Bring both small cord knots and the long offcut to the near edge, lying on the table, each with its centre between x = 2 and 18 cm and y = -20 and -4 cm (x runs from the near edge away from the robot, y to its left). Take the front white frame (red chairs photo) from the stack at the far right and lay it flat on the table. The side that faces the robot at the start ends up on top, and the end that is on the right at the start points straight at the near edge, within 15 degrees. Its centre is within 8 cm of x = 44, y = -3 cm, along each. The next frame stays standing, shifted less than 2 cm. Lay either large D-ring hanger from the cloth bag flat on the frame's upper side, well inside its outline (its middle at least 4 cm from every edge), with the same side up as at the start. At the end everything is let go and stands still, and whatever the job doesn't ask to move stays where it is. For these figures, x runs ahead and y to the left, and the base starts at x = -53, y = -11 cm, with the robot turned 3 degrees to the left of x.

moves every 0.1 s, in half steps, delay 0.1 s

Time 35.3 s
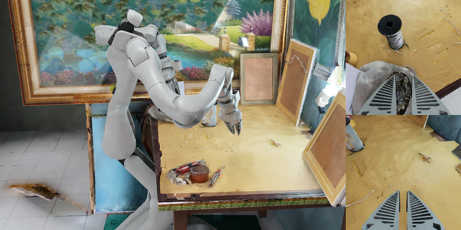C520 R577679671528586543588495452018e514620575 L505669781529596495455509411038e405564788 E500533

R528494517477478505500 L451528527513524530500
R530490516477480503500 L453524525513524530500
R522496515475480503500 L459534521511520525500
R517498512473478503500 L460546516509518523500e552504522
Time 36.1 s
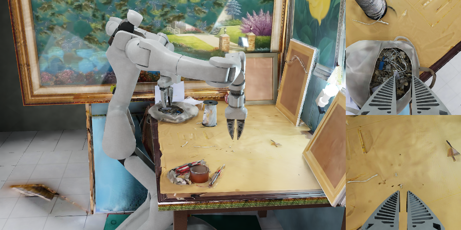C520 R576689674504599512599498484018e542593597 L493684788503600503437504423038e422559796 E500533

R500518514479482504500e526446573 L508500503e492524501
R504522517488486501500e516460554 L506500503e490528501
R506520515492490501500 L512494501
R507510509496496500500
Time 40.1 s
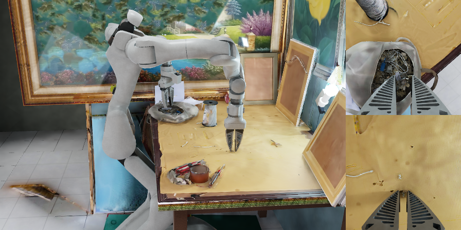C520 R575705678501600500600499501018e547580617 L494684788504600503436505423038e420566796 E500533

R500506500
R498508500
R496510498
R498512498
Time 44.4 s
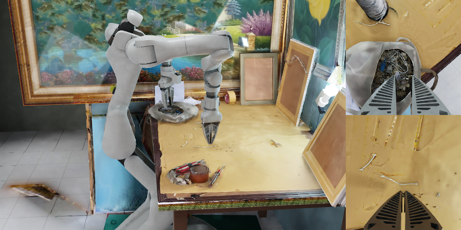C520 R544699686500600500595500531005e547574620 L494684788504600503436505423038e420566796 E500533

R434502517500480500500e499488530
R432502516500480500500e498484534
R439500521502480498500
R437500521502482500500
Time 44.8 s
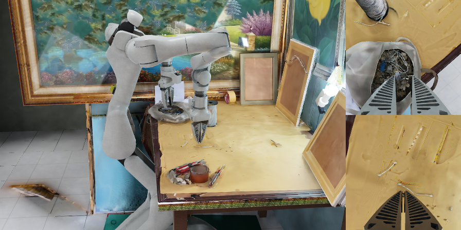C520 R530699689500600500590500543005e547573627 L494684788504600503436505423038e420566796 E500533

R435498523500482500500
R433502519500480500500e491492547
R431502518500480500500e488490549
R439500519500482498500
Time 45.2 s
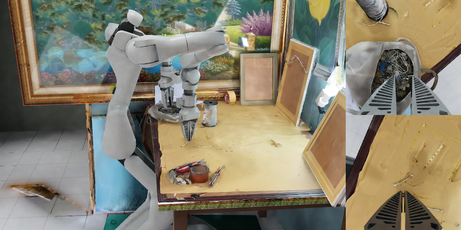C520 R517699693500600500584500554005e545573634 L494684788504600503436505423038e420566796 E500533

R462500516502488498500
R469506508500490500500
R465510510500490500500e491500529
R464510512502490500500e489500529
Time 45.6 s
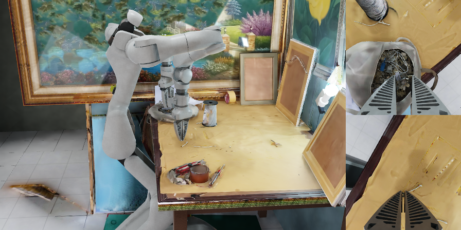C520 R508699695500600500579500561005e543572640 L494684788504600503436505423038e420566796 E500533

R479508512502494498500
R489514505
R494520503500498500500
R496520504
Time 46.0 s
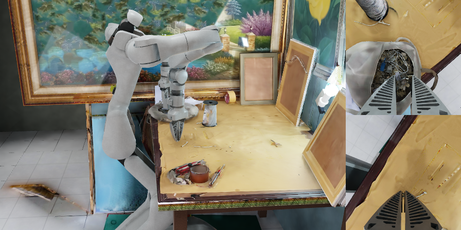C520 R505701696501600500578499563005e542573644 L494684788504600503436505423038e420566796 E500533

R495516507
R495514506
R498516504
R501516506
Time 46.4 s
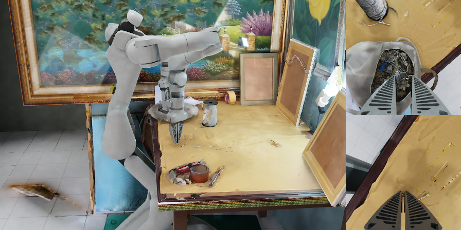C520 R504703696500600499577500563005e542575644 L494684788504600503436505423038e420566796 E500533

R501516508
R501510506502498500512
R501506506502498500512
R500506504502500500507
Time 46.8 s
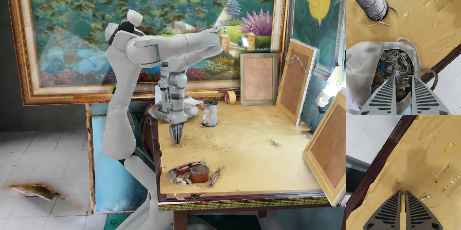C520 R505705696500600500577500564015e542576644 L494684788504600503436505423038e420566796 E500533

R500504502
R500504502
R500504502
R500504502
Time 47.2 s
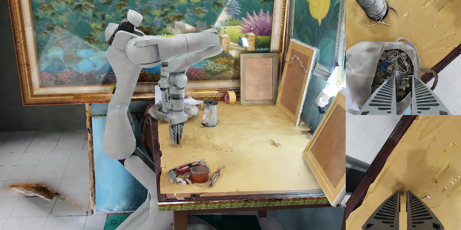C520 R505705696500600500577500564016e542576644 L494684788504600503436505423038e420566796 E500533

hold
hold
hold
hold
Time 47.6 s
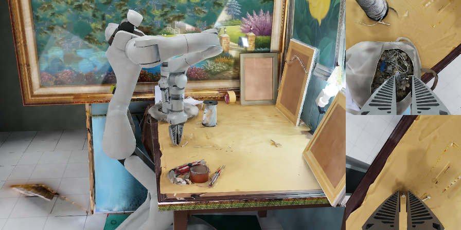C520 R505705697500600501577499564016e542575644 L494684788504600503436505423038e420566796 E500533

R506478501
R510454499500502500500
R537458494498510500500
R562476487498518500500
R576488489498520498500
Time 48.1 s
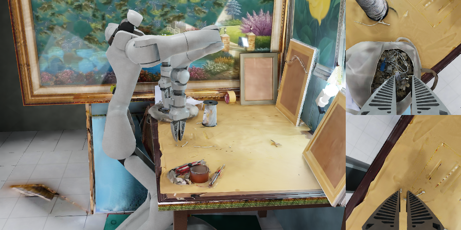C520 R510699696500600501581500559016e543572640 L494684788504600503436505423038e420566796 E500533

R578494489498520498500
R576496491500522500500
R575496493500522500500
R573496492500522500500
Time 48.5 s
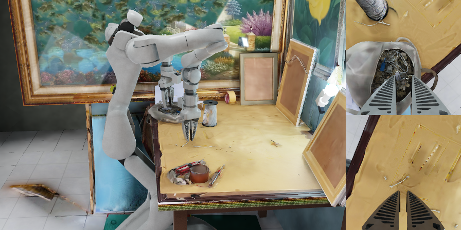C520 R525699694500600500589500546016e545570633 L494684788504600503436505423038e420566796 E500533

R573496492500520500500
R573496492500520500500
R573496492500522500500
R573496492500522500500
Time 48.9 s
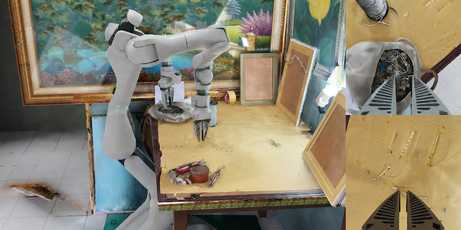C520 R540699692500600500594500533016e546570629 L494684788504600503436505423038e420566796 E500533

R573496492500520498500
R573498492500520498500
R571498492500522500500
R569498494500522502500
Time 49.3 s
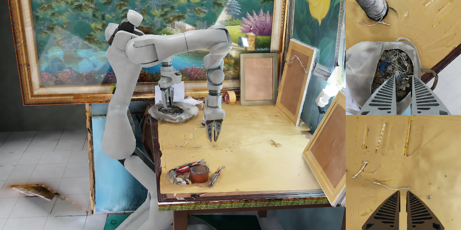C520 R555698690501600500598499519016e547570626 L494684788504600503436505423038e420566796 E500533

R567500494500520502500
R541500497502512500500
R530500497502510500500
R535500496500512502500
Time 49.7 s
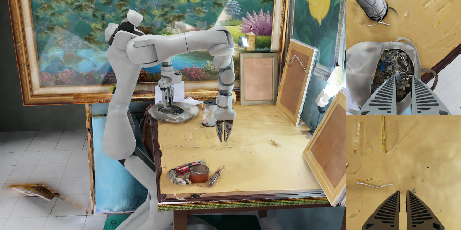C520 R565698689501600501600499508016e547572626 L494684788504600503436505423038e420566796 E500533

R537502496500512502500
R524502499500508500500
R512510499
R506516499
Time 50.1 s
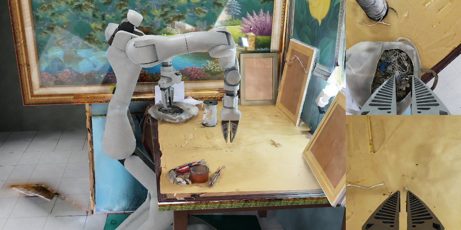C520 R571699689501600500600499502016e547573626 L494684788504600503436505423038e420566796 E500533

R502516498500502502500
R502512500
R502510502
R500510502
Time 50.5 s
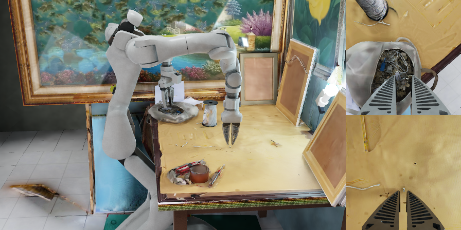C520 R573701688501600500600499501016e547575627 L494684788504600503436505423038e420566796 E500533

R500510500500502502500
R500510500
R500508502
R496504502
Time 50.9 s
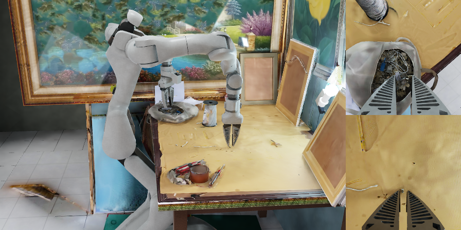C520 R573703688501600500600499501016e547576627 L494684788504600503436505423038e420566796 E500533

hold
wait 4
R496502502
R496504504500502500500
R495508506
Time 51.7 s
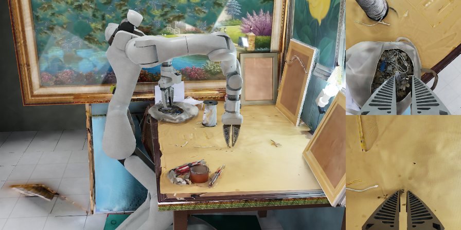C520 R573704688500600500600500500016e546577628 L494684788504600503436505423038e420566796 E500533

R497508506500504500500
R499506508500506500500
R502504504
R500504502
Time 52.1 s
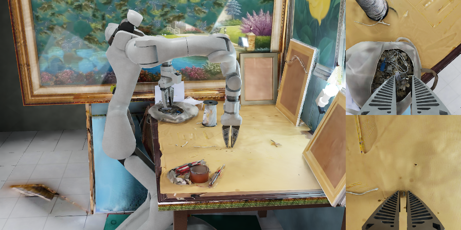C520 R572706690500600500600500498016e546579628 L494684788504600503436505423038e420566796 E500533

R500504500
hold
R502502500
R504504500
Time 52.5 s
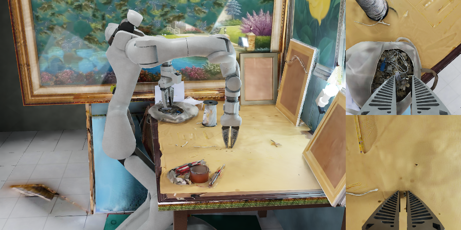C520 R572706690500600500600500498016e546579628 L494684788504600503436505423038e420566796 E500533

R500500500
hold
R500498500
R500496500
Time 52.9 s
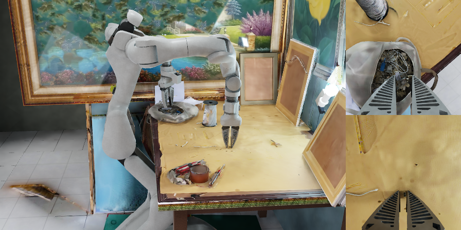C520 R572706690501600500600499498016e546579628 L494684788504600503436505423038e420566796 E500533

R500494500
R500494500
R502494498
R504496498500500500493
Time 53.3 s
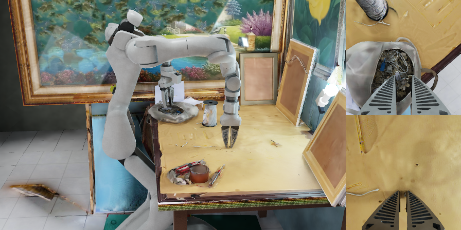C520 R571706689500600500600500498016e546579628 L494684788504600503436505423038e420566796 E500533

R504498500500500500493
R506500501500500500494
R506500501
R504500500
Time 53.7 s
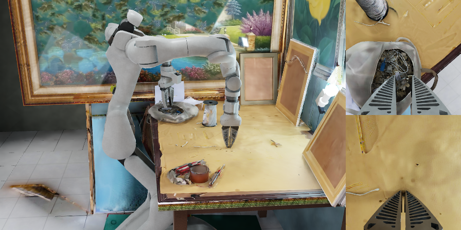C520 R571706689500600500600500498005e546579628 L494684788504600503436505423038e420566796 E500533

R504500500
R504490500
R504482500
R504468500
R502460500
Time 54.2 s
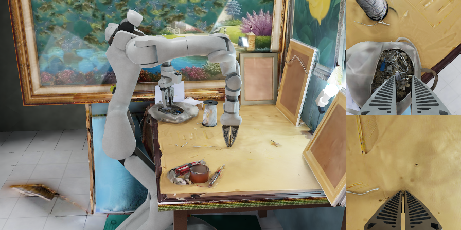C520 R572704689500600500600500499005e546578628 L494684788504600503436505423038e420566796 E500533

R502472500
R502488500
R498494500
R498494500
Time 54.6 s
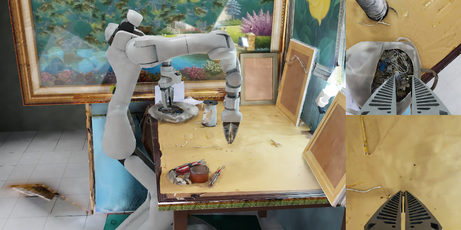C520 R572701689500600500600500499005e546575628 L494684788504600503436505423038e420566796 E500533

R500496500
R500496500
hold
hold
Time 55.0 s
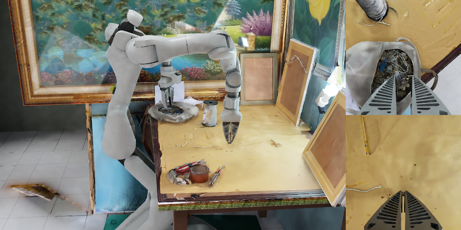C520 R572700689500600500600500498005e546575627 L494684788504600503436505423038e420566796 E500533

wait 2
R492500501500496500500
R484498500500492500500
R466498500500480498500
R452498500500472498500
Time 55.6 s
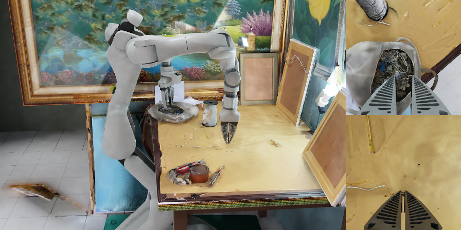C520 R567700689500600500600500505005e547573627 L494684788504600503436505423038e420566796 E500533

R442500497500468500500
R442500495500466498500
R438498497502464498500
R438498497502464500500e501492488
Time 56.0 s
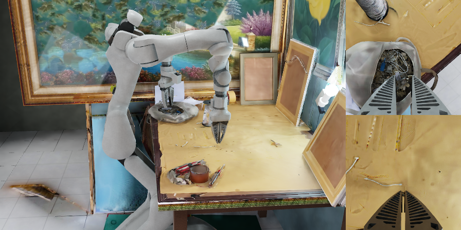C520 R554699689500600500596500529005e547569625 L494684788504600503436505423038e419566796 E500533

R440500497500466500500e501498494
R430500496500468502500
R430500494500466500500
R434498498500464500500
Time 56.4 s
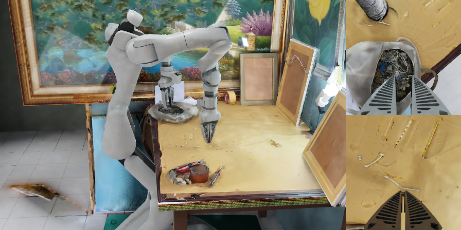C520 R541699688500600500586500550005e547567624 L494684788504600503436505423038e419566796 E500533

R434500498500464500500
R432502496500466500500
R432502496500466500500e498500514
R434500498500464500500e498502516
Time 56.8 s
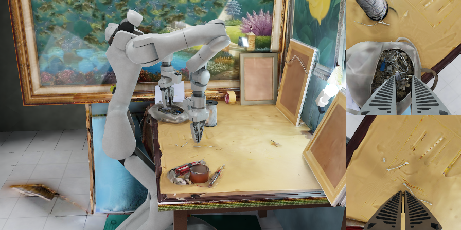C520 R528698688501600501571499570005e546564627 L494684788504600503436505423038e419566796 E500533

R428500496500464502500
R428502494498466502500
R430500496500466500500
R436498499500466500500
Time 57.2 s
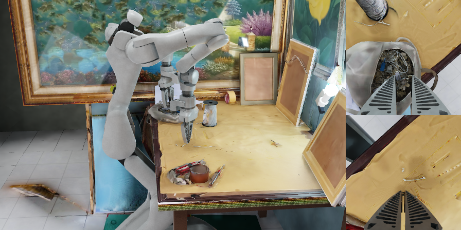C520 R514698687501600500553500585005e545564632 L494684788504600503436505423038e419566796 E500533

R458498501500478500500
R466504502500482502500e498512514
R466510500500482500500e498518514
R462512496500484502500
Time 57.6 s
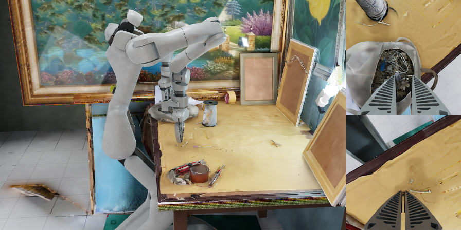C520 R507699687501600500540500592005e544564636 L494684788504600503436505423038e419566796 E500533

R478508499500490502500
R488514501
R492520499
R494520499502498500500
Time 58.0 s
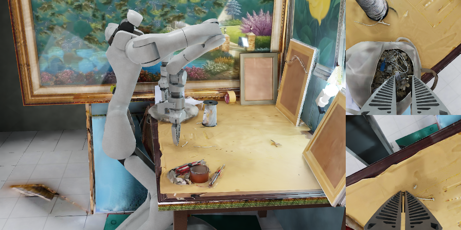C520 R504701687500600500536500593005e544565638 L494684788504600503436505423038e419566796 E500533

R496516502
R494514499
R498514500e502526496
R500516500e503528494
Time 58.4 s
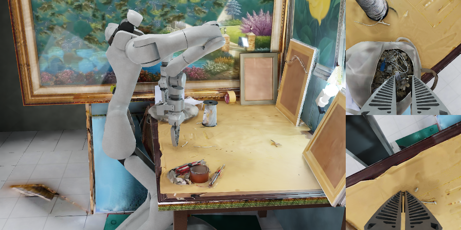C520 R504703688501600501535498594005e544568638 L494684788504600503436505423038e419566796 E500533

R496514496
R498510498498498502512
R500508498498498500512
R498504500500498500507
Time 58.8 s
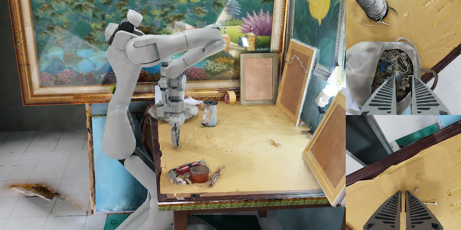C520 R504705687501600501535499594015e544571638 L494684788504600503436505423038e419566796 E500533

Re503510494
Re503510494
R496504498
hold
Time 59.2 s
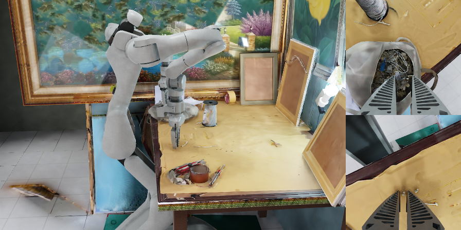C520 R504705687501600501535499594016e544571638 L494684788504600503436505423038e419566796 E500533

hold
hold
hold
R506478499500500500509
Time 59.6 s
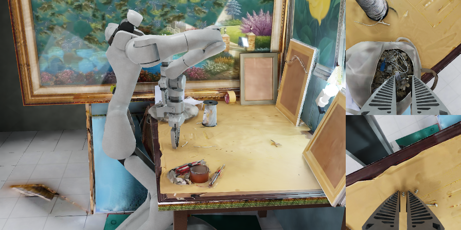C520 R504705687501600501535499594016e544570637 L494684788504600503436505423038e419566796 E500533

R510458499500498500509
R538462506500490500505
R557478509500484500500
R573488512500482500500
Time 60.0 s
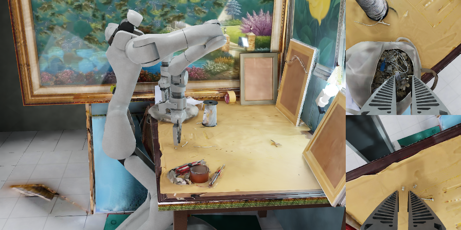C520 R509699687500600500528500596024e545564634 L494684788504600503436505423038e419566796 E500533

R573492514500480500500
R571494514502480500500e503480472
R569496512502482500500e505490470
R569496510500482500500
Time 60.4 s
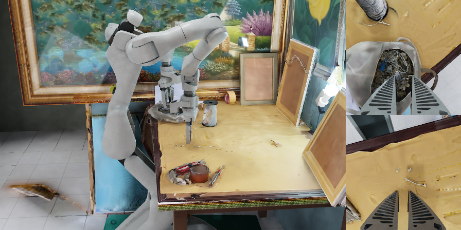C520 R523699689500600500514500599024e545558630 L494684788504600503436505423038e419566796 E500533

R567496512500482500500
R541496509502490500500
R536498506502492500500
R540500507500488500500
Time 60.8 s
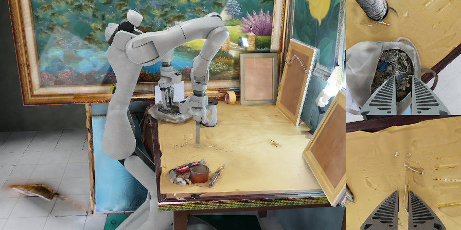C520 R533699691500600501504499600024e545557627 L494684788504600503436505423038e419566796 E500533

R540498505500490500500
R528500503500492500500
R518508502
R510514503e504520496
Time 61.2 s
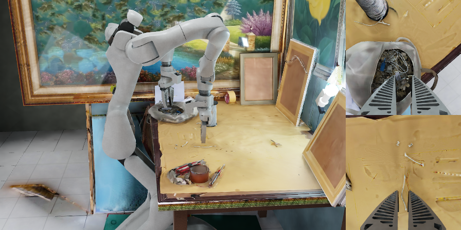C520 R540699692501600501499499600024e545558626 L494684788504600503436505423038e419566796 E500533

R502516500500496502500e504522496
R500512504
R502510502
R502512500
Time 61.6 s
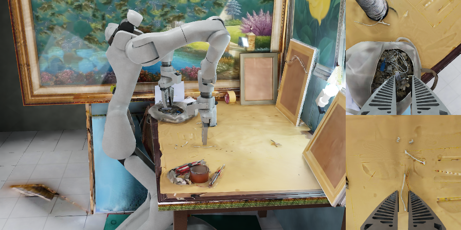C520 R540702692500600501497499600024e546561626 L494684788504600503436505423038e419566796 E500533

R502512500
R502512502
R502508504
R500502504
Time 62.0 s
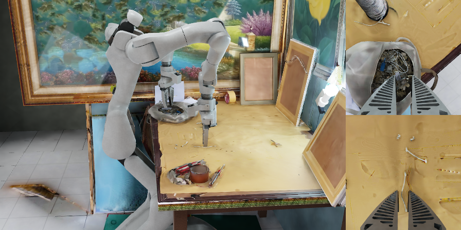C520 R541704692500600500497500600024e546562626 L494684788504600503436505423038e419566796 E500533

hold
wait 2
R498506502502498500500
R500510502
R496510500
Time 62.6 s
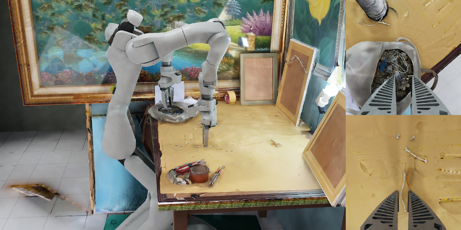C520 R541704692500600501496499600024e546562627 L494684788504600503436505423038e419566796 E500533

R496510502
R500508502
R502506502
R502506502
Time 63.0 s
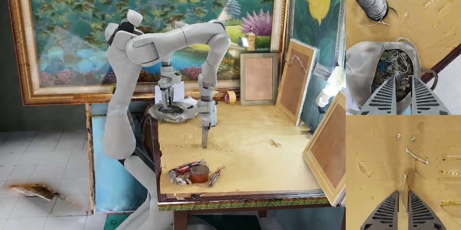C520 R540706692499600501496499600024e546563627 L494684788504600503436505423038e419566796 E500533

R504506500
R500500500
hold
R500498500
R500496500
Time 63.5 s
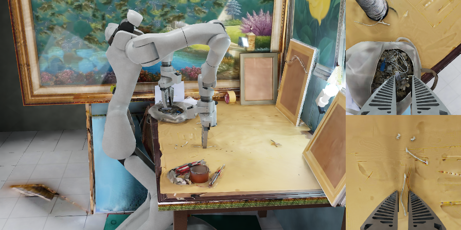C520 R540706692500600501496499600024e546564627 L494684788504600503436505423038e419566796 E500533

hold
R502498500500500500484
R502500502500500500484
R502500502500500500494
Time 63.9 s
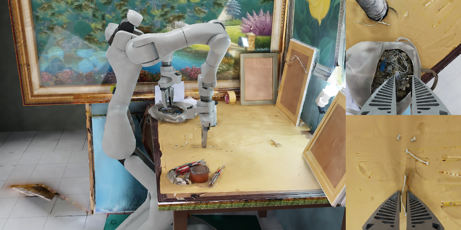C520 R540706692500600501496499600010e546563627 L494684788504600503436505423038e419566796 E500533

hold
R500492500
R500484500
R500470500
